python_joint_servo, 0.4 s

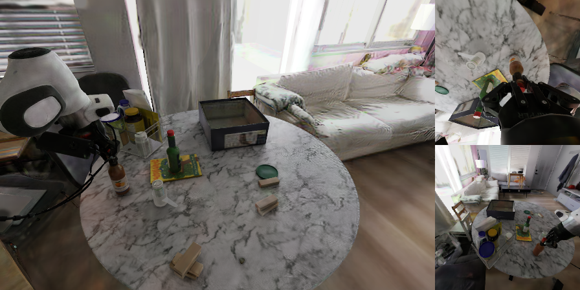R joints 41 -11 -38 -157 -11 165 -6, 457 61 152, 25 8 -97, -33 94 -1, 25. Camera 217 -514 573, 67 47 -57, 57 -82 1
arm.servo_j([0.724, -0.197, -0.657, -2.738, -0.200, 2.872, -0.110])
arm.gripper.move(0.025)

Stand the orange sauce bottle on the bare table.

arm.servo_j([0.729, -0.204, -0.665, -2.740, -0.189, 2.868, -0.122])
arm.gripper.move(0.049)
